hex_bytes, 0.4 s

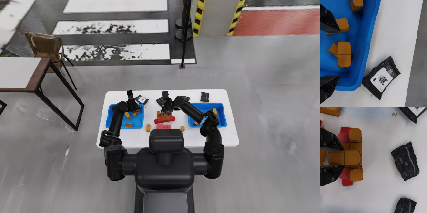R 20 1289 712, -5 97 26, 99 1 15, 25. L -252 1320 774, -9 90 42, 98 0 21, 77. Camera 1437, -2 86 52, 100 2 0

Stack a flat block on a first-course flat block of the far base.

7F47F8822800800800FFF80080080080080080041A
